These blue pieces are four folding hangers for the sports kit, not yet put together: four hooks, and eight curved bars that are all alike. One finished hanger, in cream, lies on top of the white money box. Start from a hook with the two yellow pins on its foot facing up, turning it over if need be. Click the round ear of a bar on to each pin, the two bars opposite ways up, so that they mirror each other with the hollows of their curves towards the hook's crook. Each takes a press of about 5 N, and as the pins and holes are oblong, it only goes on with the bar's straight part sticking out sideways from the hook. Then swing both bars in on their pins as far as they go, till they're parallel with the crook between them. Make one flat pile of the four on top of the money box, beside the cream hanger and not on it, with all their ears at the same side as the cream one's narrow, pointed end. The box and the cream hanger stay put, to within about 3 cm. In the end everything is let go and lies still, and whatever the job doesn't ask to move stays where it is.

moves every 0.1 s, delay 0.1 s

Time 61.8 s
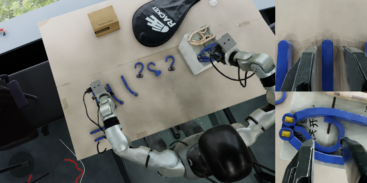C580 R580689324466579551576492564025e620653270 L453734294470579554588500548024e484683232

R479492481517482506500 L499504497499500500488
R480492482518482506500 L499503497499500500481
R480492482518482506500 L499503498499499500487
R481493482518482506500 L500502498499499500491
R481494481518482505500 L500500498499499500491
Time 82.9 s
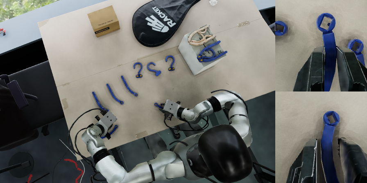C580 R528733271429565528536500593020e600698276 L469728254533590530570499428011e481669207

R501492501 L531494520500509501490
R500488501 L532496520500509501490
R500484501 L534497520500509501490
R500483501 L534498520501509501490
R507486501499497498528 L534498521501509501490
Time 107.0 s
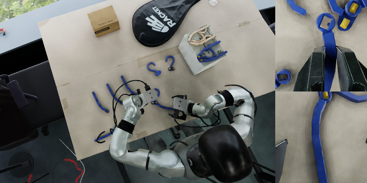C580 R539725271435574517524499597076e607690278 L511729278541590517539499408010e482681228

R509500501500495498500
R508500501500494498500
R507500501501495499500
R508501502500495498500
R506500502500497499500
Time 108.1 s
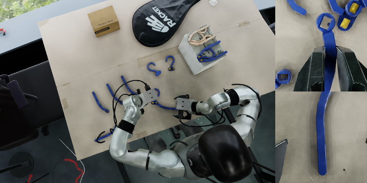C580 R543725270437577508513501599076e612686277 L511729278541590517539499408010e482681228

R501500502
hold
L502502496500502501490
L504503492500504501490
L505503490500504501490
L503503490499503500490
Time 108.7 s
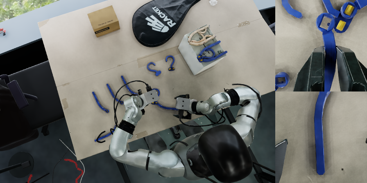C580 R544725271437577508513500599076e612686277 L512729277541590516536500407010e482681228

L503503492499503500490
L502504493
L502505493499503500490
L501505495
L500505497
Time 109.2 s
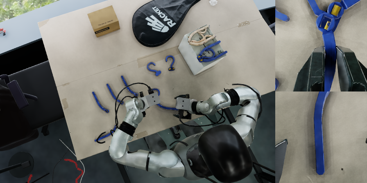C580 R544725271437577508513500599076e612686277 L514730275541590514532500405010e482681226

L499504497
L499503498
L499502498
L499502498
L499502498
L499502499
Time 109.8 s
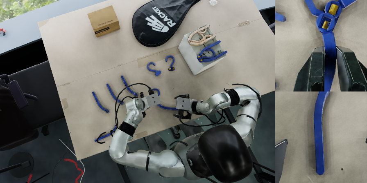C580 R544725271437577508513500599076e612686277 L514731274542590513531500405010e482682226

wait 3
L499501499
L498502499
L499503500
L499504500
L500505500
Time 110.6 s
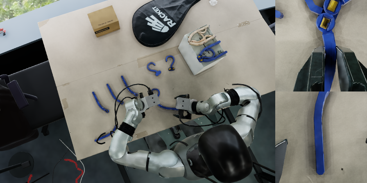C580 R544725271437577508513500599076e612686277 L513732274541590513531499405010e482682226

L501505500
L501506501
L501507500
L501508499
L500509498
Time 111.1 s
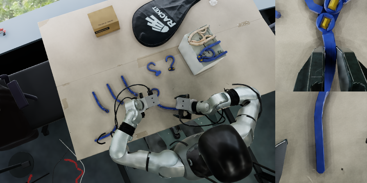C580 R544725271437577508513500599076e612686277 L513734274541590514531500405010e482683226

L500507498
L500508497
L499511496
L499510496
L499510495
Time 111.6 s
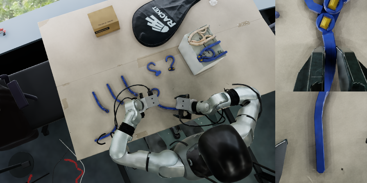C580 R544725271437577508513500599076e612686277 L513735274542590514529501404010e482683225

L499510495498498500490
L499510495498498501490
L500509495498498501490
L500510495497498501490
L499510495497498501490
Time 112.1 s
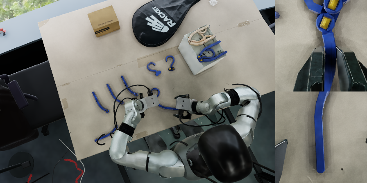C580 R544725271437577508513500599076e612686277 L513735274542589515529503404010e482683225

L499510495497498500490
L500510495497498500490
L500509495497498500490
L500509495497498501490
L500510495497498501490
L500510495497498500490
L500505496497498500490
L502499498497498500490
L502491498497498500490
L501482498497498500490
L503467497
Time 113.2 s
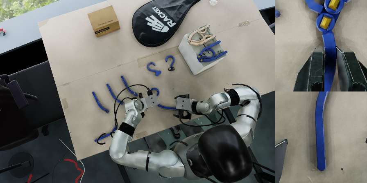C580 R544725271437577508513500599076e612686277 L512734274540590514532501405010e482683225

L504455500
L505467499
L505484499
L504496498
L502497500
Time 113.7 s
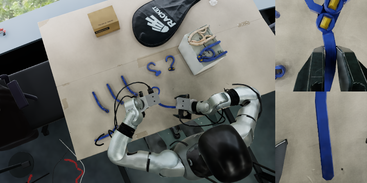C580 R544725271437577508513500599076e612686277 L512723274540590514532500405010e481677225

L503497500
L502497500
L502497500
L501498500
hold
hold
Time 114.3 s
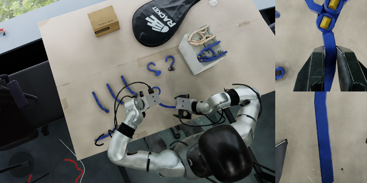C580 R544725271437577508513500599076e612686277 L513722274541590514532500405010e481677225

hold
R498501510
R496502520
R497501524
R499499521
R502499519 L499500501500505500490
R504498520502500502500 L499500502500510500490
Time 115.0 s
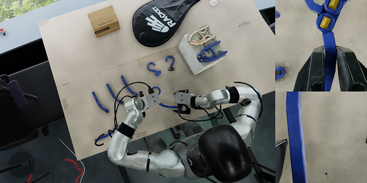C580 R543726277438578507513502599076e612685278 L513722274542590513531499405010e481677226

R505497527503500503500 L498501504500516501490
R504497531503500504500 L497503504500519501490
R501497535503501504500 L497504504500521501490
R499497535502501504500 L497504503500522501490
R496497536502501504500 L497503504500523501490
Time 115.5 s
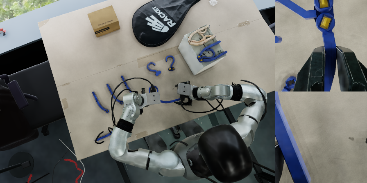C580 R545727287435576507513502599076e615682277 L513721276545589503507500400010e482678230

R493496537502500504500 L497503503500522501490
R488497536502500504500 L497503504499522501490
R485497535502500504500 L497503503499522502490e508494519
R484497531502500504500 L498503503500522502490e509493520
R485497530503501504500 L499505500498522500490
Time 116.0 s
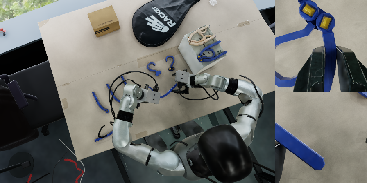C580 R542727301431572508514502599076e611683279 L512721278541590490474501403010e485678237

R484497527503501503500 L501505500498522499490
R480496525503500504500 L501502503499522500490
R477495524503500504500 L499501503499521500490
R475495522502500504500 L501503501498521500490
R483495518502501502500 L498505498498513500490
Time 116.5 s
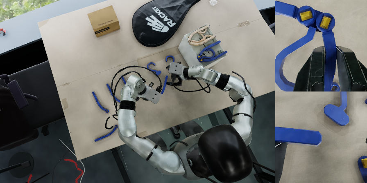C580 R533727311428569509514502599076e602685282 L513721280535590476443501418010e491675246

R483495513502500502500 L499505498498511500490
R482494510502500502500 L499503500499510500490
R479493508502499503500 L500501502499511500490
R483494507502500503500 L498501501499508500490
R489494505503499502500 L497502500500504501490
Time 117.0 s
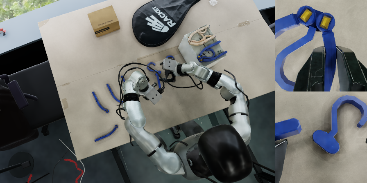C580 R526727315427567509515503599076e594685283 L514722280531590468428500430010e498672253

R490493504503499502500 L496502500500503501490
R489492503503499502500 L497501502500504501490
R487493503 L497500503500504501490
R486492503 L497499503500504501490
R486492503 L496499503500504501490
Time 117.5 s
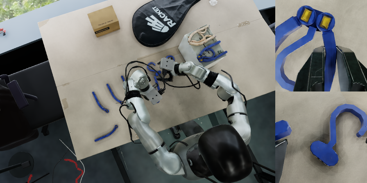C580 R523728316426566510515502599076e591686283 L515722279529589466424500435010e501671255

R489493502 L496500503500504502490
R492493501 L495500504
R494493501 L495499504
R494492501 L495499504
R494493501 L495499505
